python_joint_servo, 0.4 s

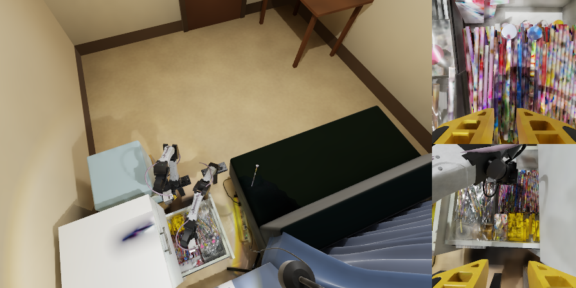R joints -26 63 94 -90 -15 -22, 199 -209 525, 57 1 -82, 1 -100 -1, 30. L joints -40 145 122 -45 -3 -38, 450 -201 203, 34 -20 -92, -5 -98 19, 16. Camera 609 -64 1914, -43 17 -89, 36 93 0
right.servo_j([-0.449, 1.092, 1.643, -1.565, -0.253, -0.376])
right.gripper.move(0.030)
left.servo_j([-0.698, 2.527, 2.132, -0.787, -0.056, -0.666])
left.gripper.move(0.016)

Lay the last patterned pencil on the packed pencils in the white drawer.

left.servo_j([-0.628, 2.357, 2.065, -0.933, -0.211, -0.882])
left.gripper.move(0.015)
